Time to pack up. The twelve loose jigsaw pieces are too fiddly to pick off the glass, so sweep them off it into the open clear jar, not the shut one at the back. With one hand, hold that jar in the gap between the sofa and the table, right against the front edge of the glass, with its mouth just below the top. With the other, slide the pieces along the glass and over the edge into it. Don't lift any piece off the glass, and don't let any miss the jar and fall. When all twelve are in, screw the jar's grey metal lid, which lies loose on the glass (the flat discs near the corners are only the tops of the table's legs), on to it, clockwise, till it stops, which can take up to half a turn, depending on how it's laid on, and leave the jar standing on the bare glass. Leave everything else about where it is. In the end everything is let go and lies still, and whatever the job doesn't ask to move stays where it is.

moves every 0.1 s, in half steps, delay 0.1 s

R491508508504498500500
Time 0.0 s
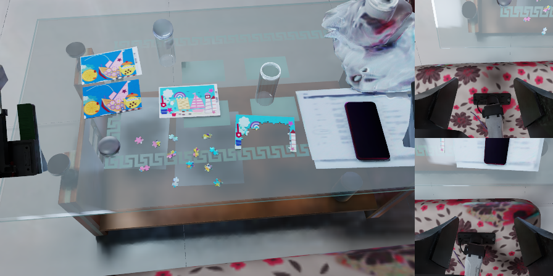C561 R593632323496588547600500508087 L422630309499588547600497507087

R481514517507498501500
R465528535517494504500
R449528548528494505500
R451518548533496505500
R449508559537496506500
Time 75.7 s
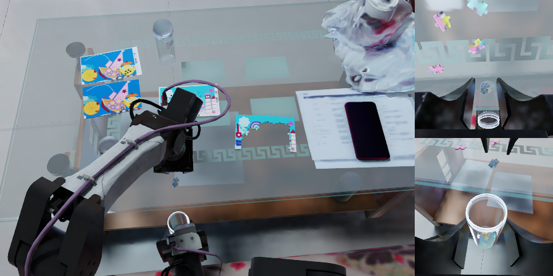C561 R481706307475513596597500525051 L479695337499594533600500502034

R491522510
R491522510
R493518509
R496508506
R496502502
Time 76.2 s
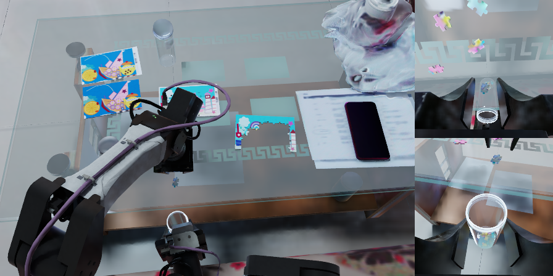C561 R481709308475514596597497526051 L479695337499594533600500502034

hold
hold
hold
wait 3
R500498500 L496504500500500500476
R499498503 L492508501500500500476
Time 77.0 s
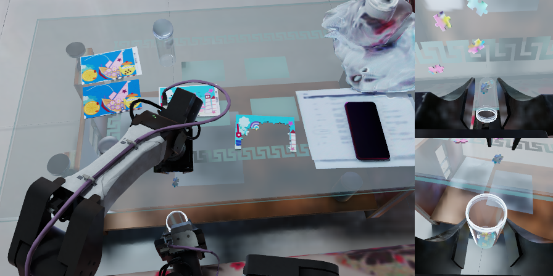C561 R480709309475514596597497526051 L479695337499594533600500502029

R500498504 L494514501499500498485
R500498504 L493518499
R500498504 L495522498
R500498504 L493524494
L492528486
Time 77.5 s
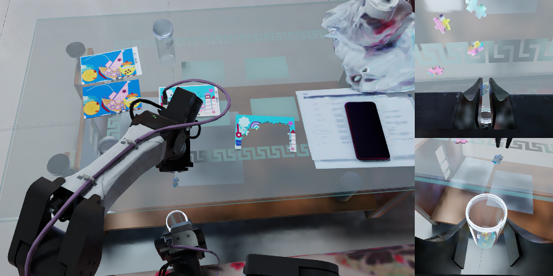C561 R480709309475514596597497526051 L480695338499594534600500502010

L492528477496498500500
L492524471
L495516467497496499500
L497514458497494499500
L496516450496492500500
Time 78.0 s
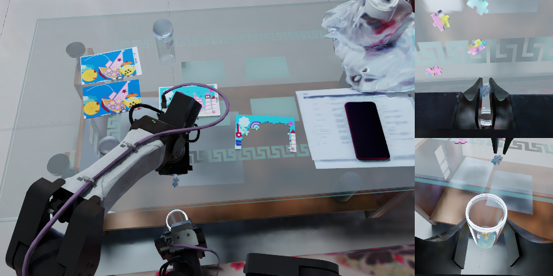C561 R480709309475514596597497526051 L479697336499594535600499503010

L496516445494492502500
L498514444494494502500
L497514443492494501500
L496514441492496501500
L496514441492496501500
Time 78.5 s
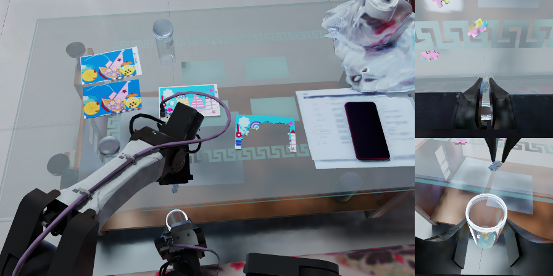C561 R480709309475514596597497526051 L480697331498594535600500506010

L495514439492496501500
L495514439492498501500
L494514441494498501500
L494514441494498501500
L494514441494498501500
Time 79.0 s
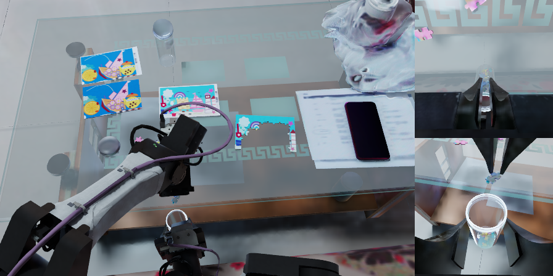C561 R480709309475514596597497526051 L480697324498594534600500507010

L495514443494498501500
L495514443494498501500
L496512445494496501500
L495508448494496502500
L494506450494498502500
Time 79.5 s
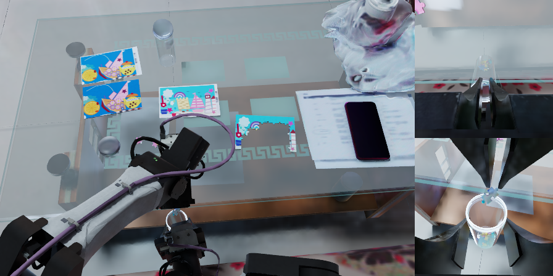C561 R480709309475514596597497526051 L481697317499594534600499507010

L489502450494498502500
L487500455494496502500
L488498462494496502500
L486500467493496505500
L484502468492498506500
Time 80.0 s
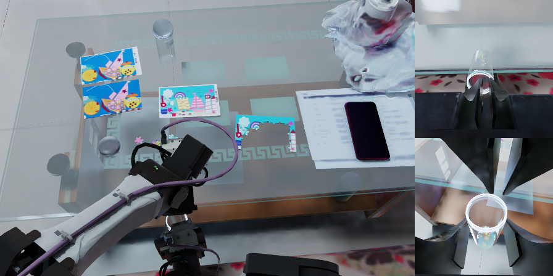C561 R480709309475514596597497526051 L482695314500594535600497507010

L482496473492498506500
L483486477493498505500
L485478491494498502505
L489472509496498502505
L486468539498498501510
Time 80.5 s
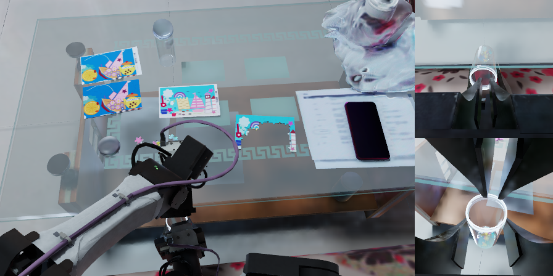C561 R480709309475514596597497526051 L482694312498594533600499507013

L480474559496496502507
L476492550493498505505
L477512547488500507507
L478518545486502508506
L480514548487502506500
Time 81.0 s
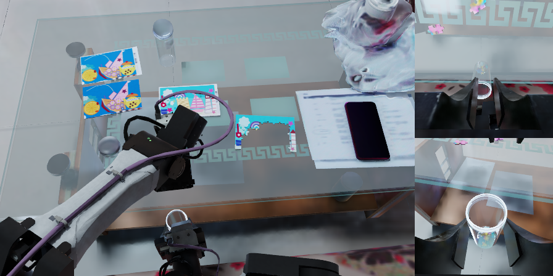C561 R480709309475514596597497526051 L481687326498593537599497511025

L479512557488502503506
L480510559488502503506
L484514553488502503500
L483520551486504502500
L482524549484504503500
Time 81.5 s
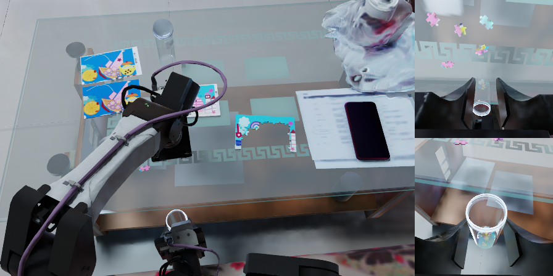C561 R480709309475514596597497526051 L478685343496592540599498514032

L488528532483504501500
L487534525485506500500
L490536517482506499500
L494534516484506498500
L494538516484504498500
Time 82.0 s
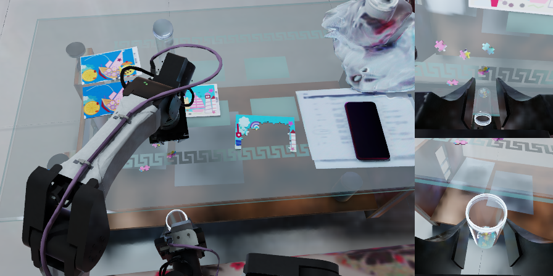C561 R480709309475514596597497526051 L476685353495592539599500514032

L493540509485506500500
L493540509486506497500
L494538501486504497500
L496540491486504497500
L499542487486504497500
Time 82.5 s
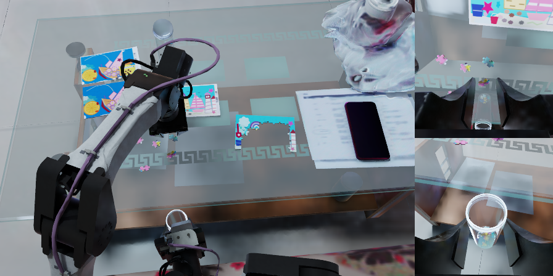C561 R480709309475514596597497526051 L475687358495592538599500514032

L500546485486504497500
L500550485486504497500
L501554482486504497500
L500558480486504497500
L500558480486504497500
L502554484488504498500
L503546488490504498500
